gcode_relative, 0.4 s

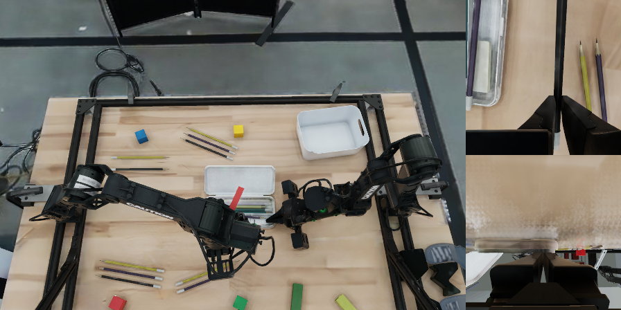R -35 -108 20, -8 87 -49, -100 -9 0, 0. L -113 34 90, 0 -7 -100, -99 -13 1, 5. Camera -302 -3 1035, 42 0 -91, -2 -100 -1

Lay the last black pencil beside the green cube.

T1 G91 G1 X0.2 Y0.2 Z0.0
T2 G91 G1 X-78.5 Y42.6 Z-41.8 A3.6 B-0.7 C8.2 S0.0
